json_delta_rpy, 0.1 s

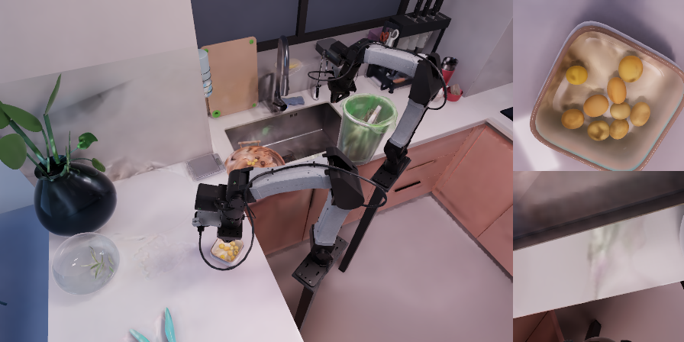R 316 -275 185, 23 -4 -97, -67 -73 -13, 17. L 233 433 133, 15 12 -98, 68 -74 2, 29. Camera -139 727 969, 43 -49 -76, -75 -66 0

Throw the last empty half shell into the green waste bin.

{"right": {"position": {"x": -11.5, "y": -19.4, "z": -0.8}, "rotation": {"roll": -0.2, "pitch": 0.3, "yaw": -1.3}, "grip": 0.13}}
